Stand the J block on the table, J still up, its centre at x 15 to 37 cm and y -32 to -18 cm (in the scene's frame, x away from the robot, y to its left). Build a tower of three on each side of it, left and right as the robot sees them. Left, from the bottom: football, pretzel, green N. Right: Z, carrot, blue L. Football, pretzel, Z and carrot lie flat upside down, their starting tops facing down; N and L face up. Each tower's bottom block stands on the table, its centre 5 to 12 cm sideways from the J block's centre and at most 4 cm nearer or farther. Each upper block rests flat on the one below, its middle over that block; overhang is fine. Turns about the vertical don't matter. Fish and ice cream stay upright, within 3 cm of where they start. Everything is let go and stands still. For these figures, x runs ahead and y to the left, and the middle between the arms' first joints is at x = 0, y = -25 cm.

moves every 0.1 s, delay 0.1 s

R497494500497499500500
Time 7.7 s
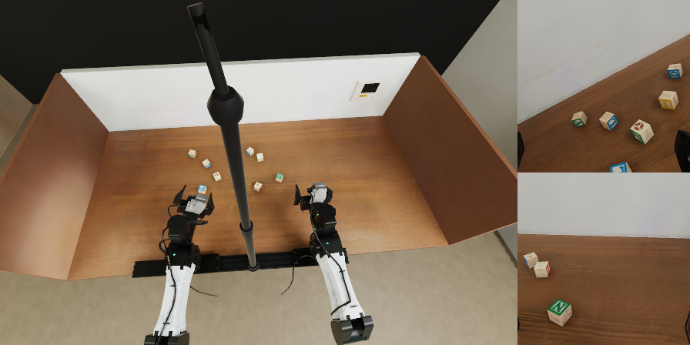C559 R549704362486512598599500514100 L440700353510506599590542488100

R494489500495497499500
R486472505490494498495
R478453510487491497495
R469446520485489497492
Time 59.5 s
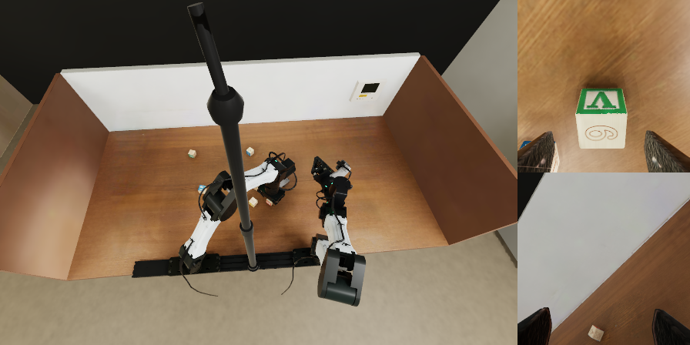C559 R561692382487510599564577501061 L512740360496600496577501436061

L494465535520493483500
L479476536522490483500
L467485533521489486500
L462490526521489488500
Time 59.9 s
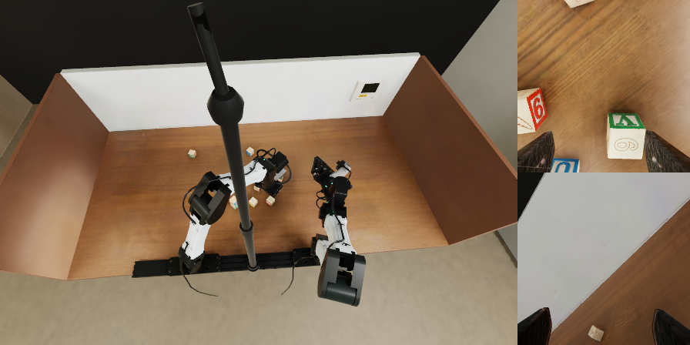C559 R561692382487510599564577501061 L509735371515597519582498443061

L461489522521489488500
L468485515517491491500
L474484510513493494500
L486484507508496497500
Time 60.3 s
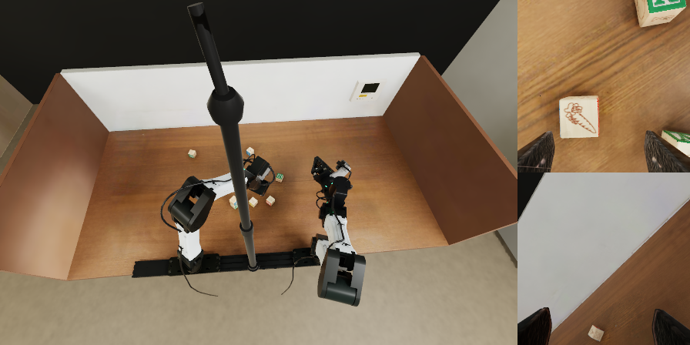C559 R561692382487510599564577501061 L499736376522590538587499451061

L492485505505497498500
L496484506505498498500
L496484506505498498500
L496483506505498498500
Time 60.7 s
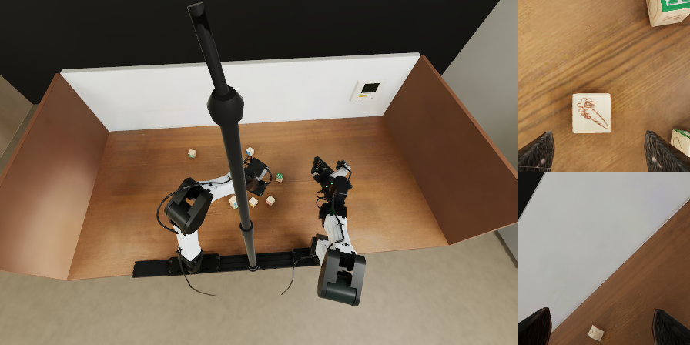C559 R561692382487510599564577501061 L498736376522590539588499452061

L497483506505498498500
L498485506504498498500
L498492504
L499498502
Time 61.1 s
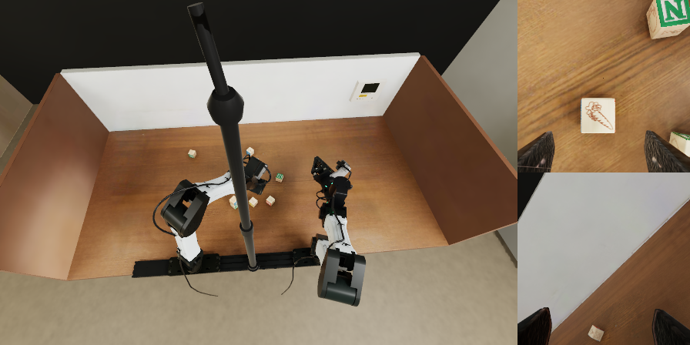C559 R561692382487510599564577501061 L497732377523588543588500453061

hold
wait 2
L503512503500501500500
L505524506
L504537506498502502500
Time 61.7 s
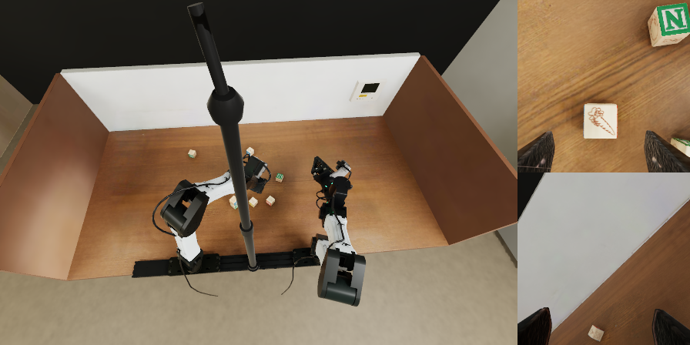C559 R561692382487510599564577501061 L499731380526584547589499454061

L500551502495503504500
L498546499495503504500
L499536497495503504500
L500523496496503503500
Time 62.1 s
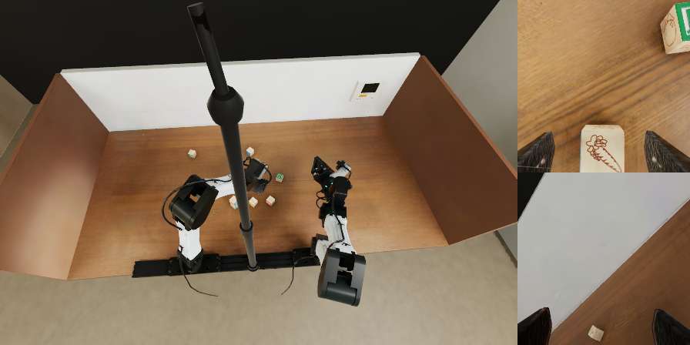C559 R561692382487510599564577501061 L499741382524586546589500454061

L501517496497503502500
L501514496497503502500
L500514496497503502500
L500514495497503502500
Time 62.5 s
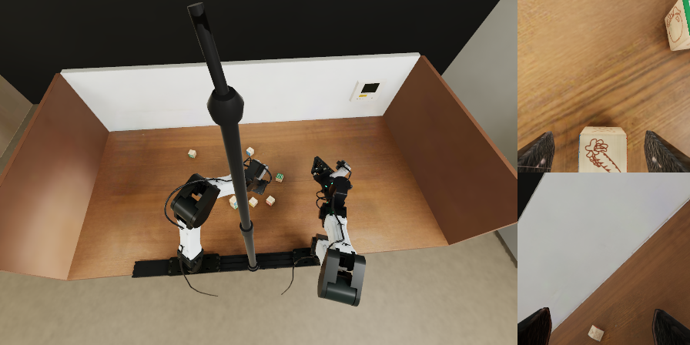C559 R561692382487510599564577501061 L499742382524586546589500454061

L500514495497503502500
L500512496497503502500
L500508497
L501504498499501500460
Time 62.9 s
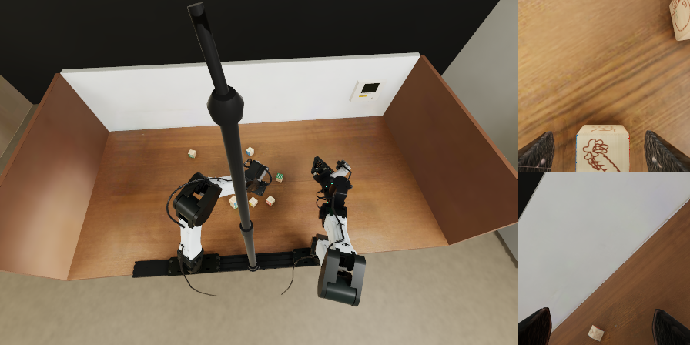C559 R561692382487510599564577501061 L499745381523587543588501452061

L501501499499500500460
L500500500500500500479
L500500500500500500490
L500500500500500500490
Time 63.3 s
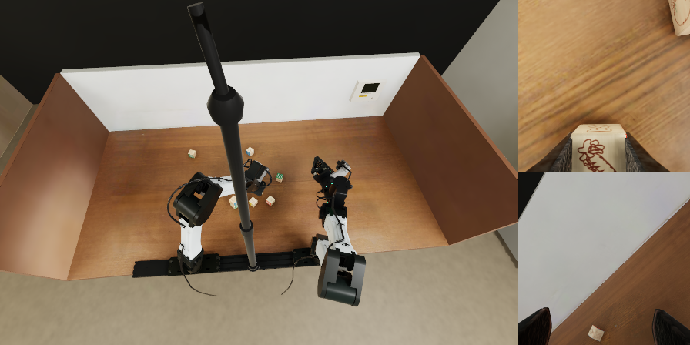C559 R561692382487510599564577501061 L499745381523587543588501452030

L500500500500500500490
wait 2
L500494500
L500487500
L500474499498499499490
L500460499497499497490
L500457496490496491490
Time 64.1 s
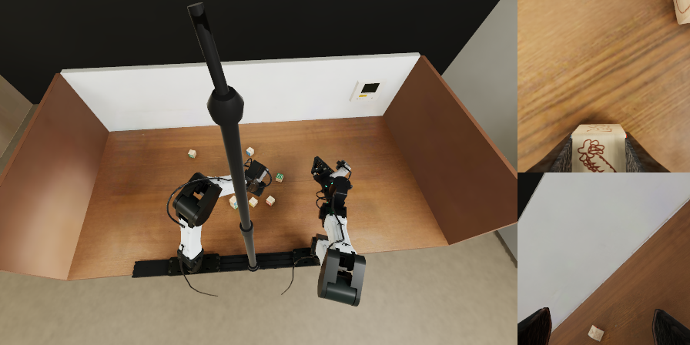C559 R561692382487510599564577501061 L497745377519591536587501451030

L503456497485494484490
L505458493478489479490
L506462486473487475490
R491500500500496500500 L508460482470485473490
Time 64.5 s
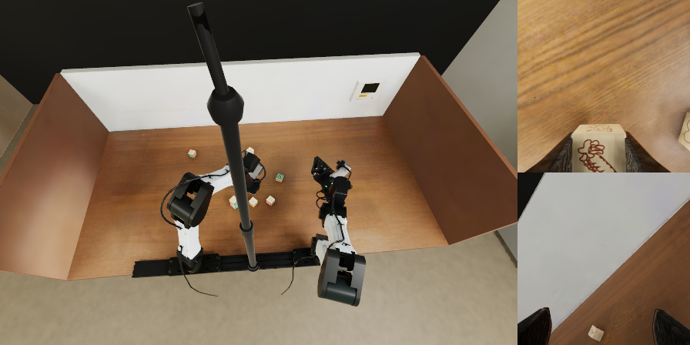C559 R561692382487510599564577501061 L493740373525595517590483460030

R482500499500493500500 L510456481468483472490
R458500495500485500500 L512448484468482472490
R439501491500478501500 L513444486468481472490
R428501484500473501500 L513441489468480472490
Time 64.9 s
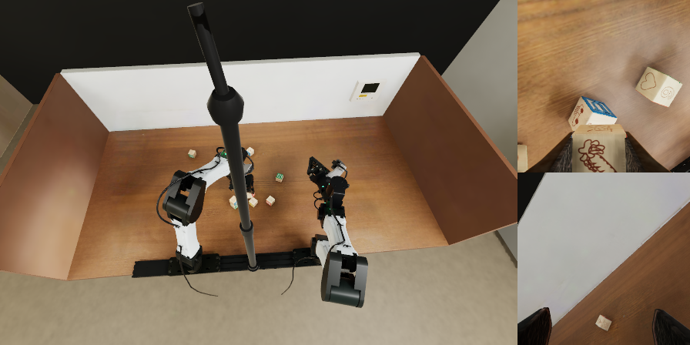C559 R550691381474509596563577510061 L491730364548587486587451495030

R425505478499471501500 L512439491468479473490
R426507469498470501500 L511435495468478473490
R428509463497470500500 L510433499468478473490
R432511457497470500500 L507431505469478473490
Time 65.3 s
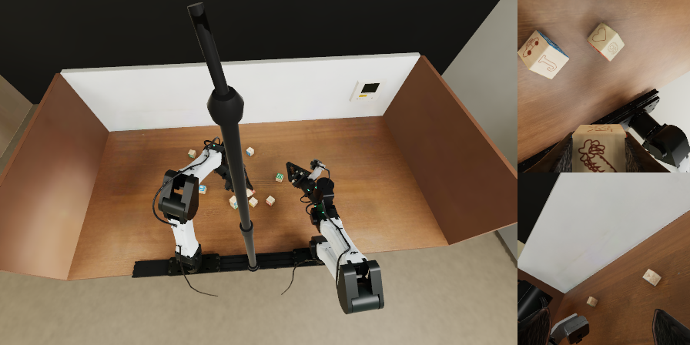C559 R525689372443508582555577531061 L491715359571565472571438534030

R435512453497470500500 L505431509470478474490
R443514460497474499505 L505442512477482478490
R450517468496479499505 L505454511482486482490
R465517484497487499500 L506468509490492487490
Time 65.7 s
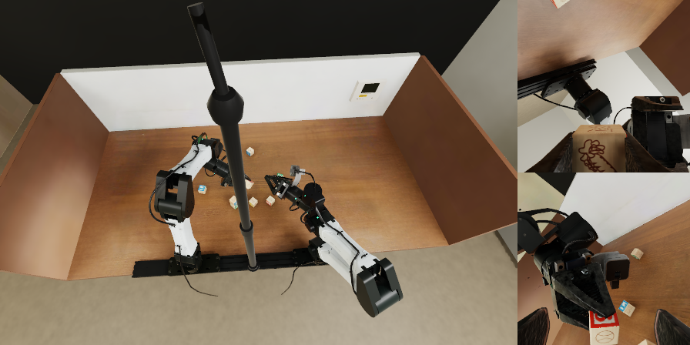C559 R505688357420505560541577548066 L490699360587541473548439563030

R476518497496494498500 L505479507494495491490
R489516502496499498500 L504485506498497494490
R496510502 L503487505499498496490
R500504502 L503489504499498497490
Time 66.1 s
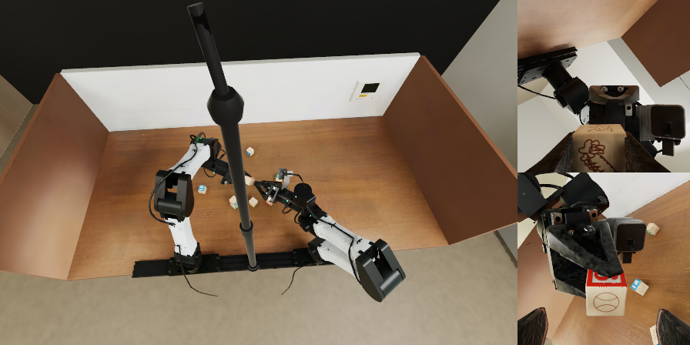C559 R499692356417510555540578547066 L491697361590536474543439567030

R500502501 L502489504499498497490
R499502500 L502491503
L501493503
R500503500 L500496501
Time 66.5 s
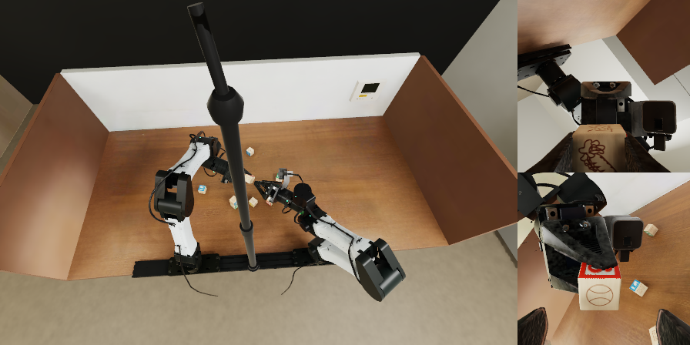C559 R498692356417509555540578547066 L491694362591533475540439568030

R500503500
R500503500
R500503500
R500503499
